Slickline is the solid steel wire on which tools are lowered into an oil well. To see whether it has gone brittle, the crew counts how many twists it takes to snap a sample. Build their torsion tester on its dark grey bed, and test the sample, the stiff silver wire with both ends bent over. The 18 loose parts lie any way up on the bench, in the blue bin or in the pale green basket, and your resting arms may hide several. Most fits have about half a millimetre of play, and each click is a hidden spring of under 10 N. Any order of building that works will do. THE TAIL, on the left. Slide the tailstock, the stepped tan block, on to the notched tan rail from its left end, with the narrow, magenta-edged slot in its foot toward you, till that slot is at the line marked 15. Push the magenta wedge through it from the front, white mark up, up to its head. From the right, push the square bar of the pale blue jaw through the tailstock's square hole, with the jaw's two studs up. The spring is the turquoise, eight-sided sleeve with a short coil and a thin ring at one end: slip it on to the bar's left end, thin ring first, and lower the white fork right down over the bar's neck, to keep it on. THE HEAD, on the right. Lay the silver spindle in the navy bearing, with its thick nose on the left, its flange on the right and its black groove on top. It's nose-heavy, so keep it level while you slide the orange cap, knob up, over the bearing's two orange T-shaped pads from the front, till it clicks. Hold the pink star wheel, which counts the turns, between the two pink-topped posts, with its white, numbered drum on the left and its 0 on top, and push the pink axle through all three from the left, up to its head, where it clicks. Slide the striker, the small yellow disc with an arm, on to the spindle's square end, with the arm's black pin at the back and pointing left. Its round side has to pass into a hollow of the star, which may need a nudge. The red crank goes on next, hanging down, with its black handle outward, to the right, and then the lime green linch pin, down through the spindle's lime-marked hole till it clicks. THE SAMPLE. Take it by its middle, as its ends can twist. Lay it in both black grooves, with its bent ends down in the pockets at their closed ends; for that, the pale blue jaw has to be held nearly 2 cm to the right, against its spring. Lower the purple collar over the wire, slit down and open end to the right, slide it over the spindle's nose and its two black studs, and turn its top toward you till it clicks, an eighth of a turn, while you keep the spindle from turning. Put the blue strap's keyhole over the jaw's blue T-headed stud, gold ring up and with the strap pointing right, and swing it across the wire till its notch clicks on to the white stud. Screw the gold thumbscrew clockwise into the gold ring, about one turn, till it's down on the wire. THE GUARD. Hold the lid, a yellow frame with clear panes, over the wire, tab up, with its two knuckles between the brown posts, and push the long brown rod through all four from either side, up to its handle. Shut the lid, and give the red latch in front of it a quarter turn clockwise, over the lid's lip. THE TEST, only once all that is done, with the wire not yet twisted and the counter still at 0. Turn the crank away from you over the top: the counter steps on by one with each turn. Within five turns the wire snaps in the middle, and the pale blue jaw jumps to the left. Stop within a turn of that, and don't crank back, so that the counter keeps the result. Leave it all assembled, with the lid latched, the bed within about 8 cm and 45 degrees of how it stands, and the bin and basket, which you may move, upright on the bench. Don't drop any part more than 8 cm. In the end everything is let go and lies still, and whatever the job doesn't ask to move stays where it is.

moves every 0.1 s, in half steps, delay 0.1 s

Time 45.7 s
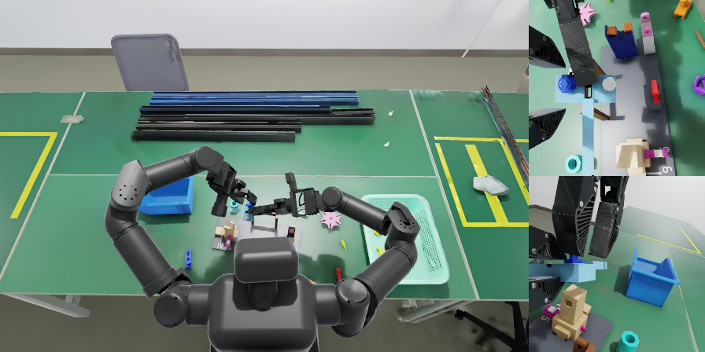C557 R484789391410543504542586530020e605735341 L483783399536593507410532528049e404691350

L504512499
L504514499
L506516499
L506516499
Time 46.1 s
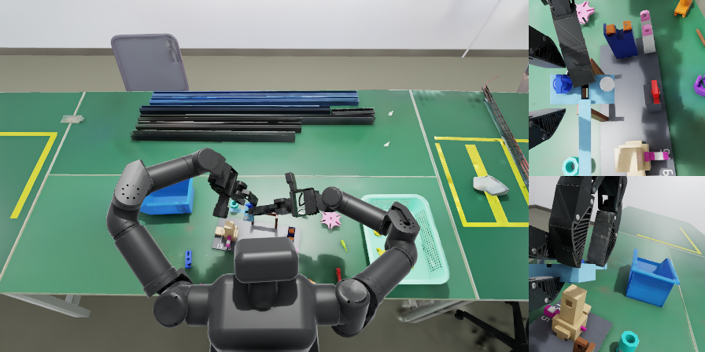C557 R484789391410543504542586530020e605735341 L484786399536593507410532528049e404692351

L506516499
L502512500
L500506498
hold
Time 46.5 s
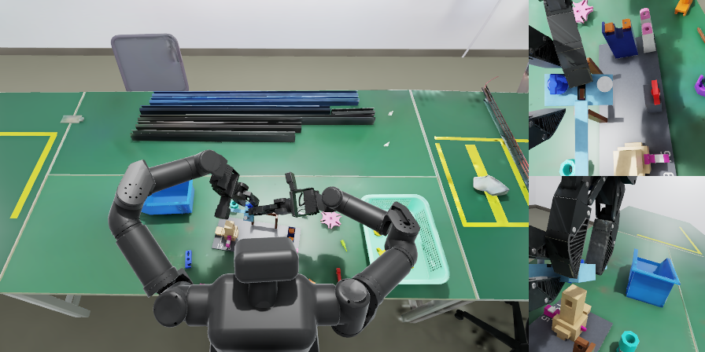C557 R484789391410543503542586530020e605735341 L485788399536593506410532528049e405693352

L500502500498498500460
L500502500498498500460
L498502500500500500460
L502500498500500498465
